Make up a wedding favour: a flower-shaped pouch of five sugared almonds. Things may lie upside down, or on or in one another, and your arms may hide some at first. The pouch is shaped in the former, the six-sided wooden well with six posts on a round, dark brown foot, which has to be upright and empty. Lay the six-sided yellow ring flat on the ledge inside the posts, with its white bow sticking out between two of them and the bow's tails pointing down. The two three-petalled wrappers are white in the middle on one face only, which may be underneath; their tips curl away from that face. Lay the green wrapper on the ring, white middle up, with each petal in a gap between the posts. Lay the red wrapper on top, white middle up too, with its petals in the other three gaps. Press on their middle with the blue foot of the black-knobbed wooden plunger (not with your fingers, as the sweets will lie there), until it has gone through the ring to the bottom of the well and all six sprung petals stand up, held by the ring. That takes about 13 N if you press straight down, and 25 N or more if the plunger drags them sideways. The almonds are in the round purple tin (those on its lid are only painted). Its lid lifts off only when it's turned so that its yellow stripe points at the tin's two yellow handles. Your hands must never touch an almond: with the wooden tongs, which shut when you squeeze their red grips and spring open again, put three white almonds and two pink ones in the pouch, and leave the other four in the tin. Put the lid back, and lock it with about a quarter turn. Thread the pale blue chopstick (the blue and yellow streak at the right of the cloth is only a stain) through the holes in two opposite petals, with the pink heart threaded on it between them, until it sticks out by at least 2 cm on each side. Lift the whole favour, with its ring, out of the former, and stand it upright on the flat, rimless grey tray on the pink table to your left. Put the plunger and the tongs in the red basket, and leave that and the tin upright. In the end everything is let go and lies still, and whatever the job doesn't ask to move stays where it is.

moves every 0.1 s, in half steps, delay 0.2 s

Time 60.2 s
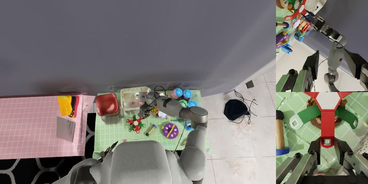C569 R503855332477595478431500573026e583740304 L462812279564503577452424543044e375730205

L504526521518518529500
L504526521521518528500
L504524521521518528500
L502528520518518529500
L504524521518518529500
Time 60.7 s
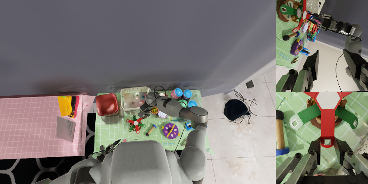C569 R503855332477595478431500573026e583740304 L464819283574509566481408534044e374732209

L504524521520518530500
L504524521521518528500
L504524521519518528500
L504526521519518528500
L507522520519520528500
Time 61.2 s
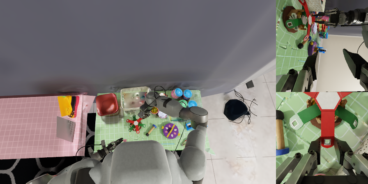C569 R503855332477595478431500573026e583740304 L466826287581520555512402518044e373732214

L507522518518520529500
L507520520519518528500e499502508
L509520519520518526500e501506507
L510520524519518528500
L510520522519518528500
